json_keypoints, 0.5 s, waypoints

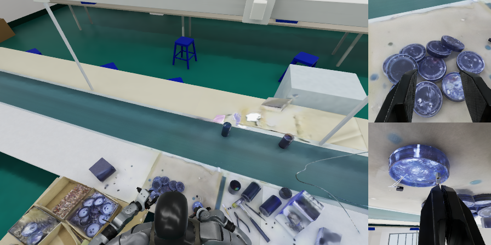R 152 -90 35, 46 33 -82, -58 82 1, 0. L 204 134 135, 67 -57 -48, -65 -76 1, 43. Camera -103 -54 1101, 65 2 -76, 1 -100 -3
{"right": {"points": [96.4, -130.4, 134.2, 157.4, -98.5, 35.4, 145.8, -82.2, 35.5]}, "left": {"points": [124.2, 202.0, 192.5, 183.8, 109.7, 135.1, 224.3, 157.3, 134.5]}}

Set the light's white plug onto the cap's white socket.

{"right": {"points": [97.4, -130.5, 128.0, 159.0, -99.1, 29.4, 147.5, -82.8, 29.5]}, "left": {"points": [124.6, 201.8, 192.8, 184.1, 109.2, 135.5, 225.0, 157.5, 134.8]}}
